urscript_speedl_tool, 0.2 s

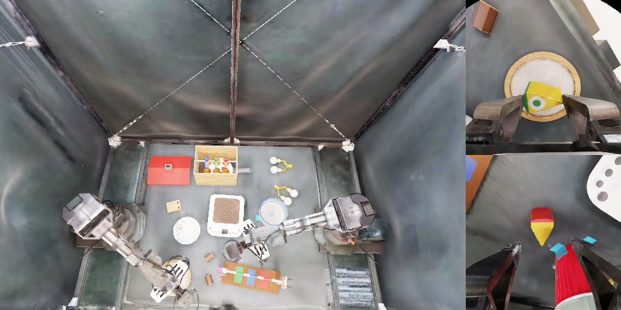R 114 1147 164, 10 99 7, -45 -2 89, 55. L -212 1174 22, -2 100 1, -64 -1 -77, 51. Camera 1233, 2 90 43, 100 -2 0

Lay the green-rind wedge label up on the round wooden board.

speedl(in_tool([-0.002, -0.001, 0.005, 0.00, 0.00, 0.00]), a=5) # right
rq_move(50) # right
speedl(in_tool([-0.002, 0.002, -0.002, 0.00, 0.00, 0.00]), a=5) # left
rq_move(119) # left
